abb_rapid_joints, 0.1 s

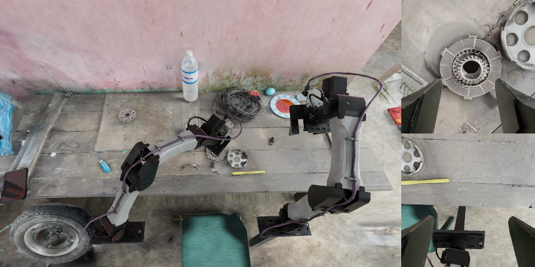R joints -11 86 109 -87 -6 -10, 275 -381 301, 44 1 -90, 2 -100 -1, 87. L joints -50 127 104 -30 -1 0, 353 -79 75, 40 -46 -80, -77 -64 -1, 64. Camera -160 27 977, 54 -3 -84, -4 -100 1
T_ROB_R: MoveAbsJ [-10.6,86.1,109.2,-87.3,-5.5,-10.3], vmax, fine, tool0;
T_ROB_R: g_MoveTo 87.0;
T_ROB_L: MoveAbsJ [-49.9,127.1,104.0,-29.7,-0.5,0.2], vmax, fine, tool0;
T_ROB_L: g_MoveTo 64.1;

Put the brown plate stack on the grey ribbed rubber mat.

T_ROB_L: MoveAbsJ [-50.0,130.0,102.3,-25.2,0.3,0.6], vmax, fine, tool0;
T_ROB_L: g_MoveTo 64.4;
